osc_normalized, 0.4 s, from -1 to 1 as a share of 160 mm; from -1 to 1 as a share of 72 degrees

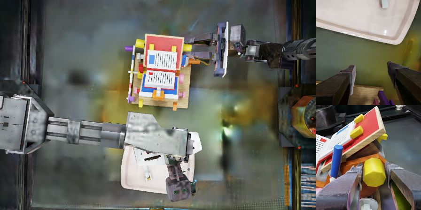R 188 -78 112, 7 100 -1, 99 -7 -14, 23. L -87 -8 155, -19 15 -97, -22 96 19, 35. Camera -6 -4 846, 4 1 -100, 1 -100 -1

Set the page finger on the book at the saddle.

[0.000, 0.000, 0.000, 0.000, 0.000, 0.000, 1.00, -0.502, 0.177, -0.302, -0.077, -0.173, 0.051, -0.12]
